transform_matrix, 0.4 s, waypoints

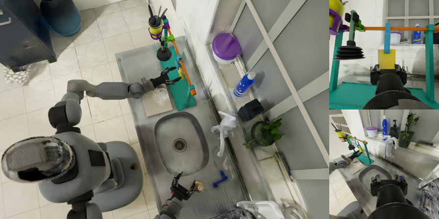R 454 -190 305, 59 49 -64, 64 -77 1, 65. L 623 415 140, 98 7 18, 6 -100 5, 72. Camera 347 -166 1444, 8 28 -96, 96 -29 0
right matrix: 0.492 0.640 0.590 0.454 0.417 -0.768 0.486 -0.190 0.764 0.007 -0.645 0.305; gripper: 0.065
left matrix: -0.180 0.064 0.982 0.623 0.042 -0.996 0.073 0.415 0.983 0.055 0.176 0.140; gripper: 0.072

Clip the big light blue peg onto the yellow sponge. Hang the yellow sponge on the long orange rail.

right matrix: 0.492 0.640 0.590 0.454 0.418 -0.769 0.484 -0.190 0.764 0.008 -0.645 0.305; gripper: 0.066
left matrix: -0.178 0.063 0.982 0.622 0.043 -0.996 0.072 0.414 0.983 0.055 0.175 0.129; gripper: 0.031
